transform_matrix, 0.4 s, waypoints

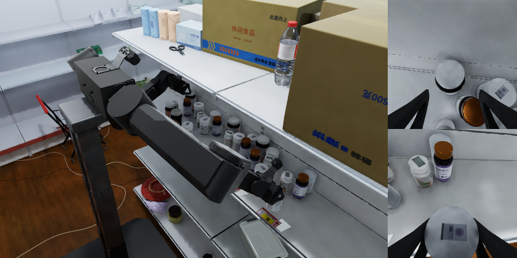R 356 -511 110, 74 -16 -65, -11 -99 12, 53. L 517 278 138, 73 8 -68, 11 -99 1, 67. Camera -298 -921 870, 49 67 -56, 81 -59 0
right matrix: 0.664 -0.107 0.740 0.356 0.020 -0.987 -0.160 -0.511 0.747 0.121 -0.653 0.110; gripper: 0.053
left matrix: 0.671 0.115 0.733 0.517 0.082 -0.993 0.081 0.278 0.737 0.006 -0.676 0.138; gripper: 0.067

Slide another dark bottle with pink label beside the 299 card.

right matrix: 0.642 -0.172 0.747 0.355 -0.072 -0.984 -0.165 -0.511 0.763 0.053 -0.644 0.110; gripper: 0.012
left matrix: 0.677 0.140 0.722 0.533 0.096 -0.990 0.101 0.281 0.730 0.001 -0.684 0.137; gripper: 0.066
